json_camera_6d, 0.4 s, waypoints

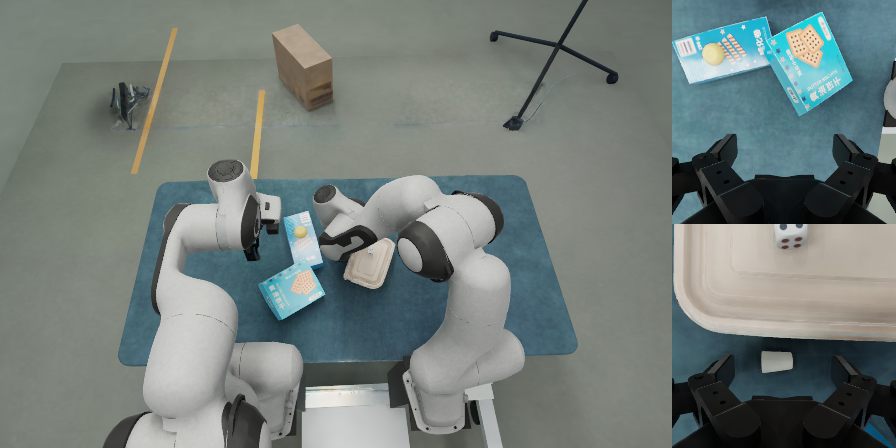R 34 87 1310, 20 52 83, -32 84 -45, 85. L -216 50 1014, 0 48 88, 4 88 -48, 85. Camera 1215, 0 -47 -88
{"right": {"position": [0.034, 0.087, 1.310], "rotation": [0.927, 0.170, -0.333, -0.315, 0.835, -0.451], "gripper": 0.085}, "left": {"position": [-0.216, 0.050, 1.014], "rotation": [0.999, -0.036, 0.017, 0.040, 0.877, -0.479], "gripper": 0.085}}

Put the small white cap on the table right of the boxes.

{"right": {"position": [0.034, 0.086, 1.310], "rotation": [0.927, 0.170, -0.334, -0.316, 0.835, -0.451], "gripper": 0.027}, "left": {"position": [-0.216, 0.050, 1.014], "rotation": [0.999, -0.036, 0.017, 0.040, 0.877, -0.479], "gripper": 0.085}}
